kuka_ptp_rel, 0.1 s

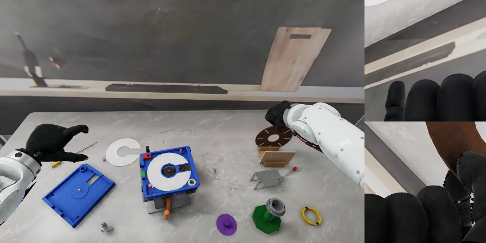R joints -38 -46 33 -58 -65 -13 16, 640 -382 144, 2 0 -100, -100 -1 -2, 1, tips 11 -142 177, 15 -144 174, 2 -129 114, 45 -151 89, 21 -128 75. L joints 61 -2 -27 -115 28 25 18, 474 315 225, 38 -36 -85, 92 17 34, 69, tips -51 114 210, -45 193 197, -16 130 115, -2 131 104, 11 127 97. Camera 86 -10 711, 72 0 -70, 1 -100 1

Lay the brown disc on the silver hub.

R: PTP_REL {A1 0.10, A2 0.10, A3 0.02, A4 -0.13, A5 0.04, A6 -0.04, A7 0.03}
R: GRIP(0.0)
L: GRIP(70.5)
